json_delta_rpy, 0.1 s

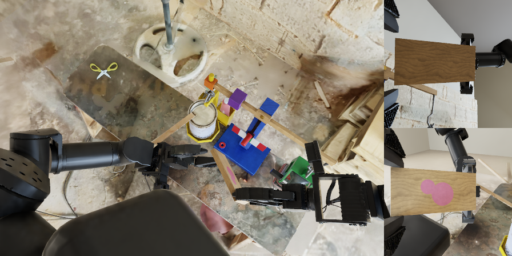R 269 -38 338, -44 75 -49, 25 -42 -87, 72. L 336 66 310, 44 -74 50, 25 -43 -87, 82. Camera 148 18 995, 29 21 -93, 58 -81 0

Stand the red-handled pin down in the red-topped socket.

{"right": {"position": {"x": -0.3, "y": -5.9, "z": -7.4}, "rotation": {"roll": -0.9, "pitch": -1.3, "yaw": -0.6}, "grip": 0.38}, "left": {"position": {"x": -0.4, "y": 8.2, "z": -11.8}, "rotation": {"roll": 0.6, "pitch": 1.1, "yaw": 0.7}}}
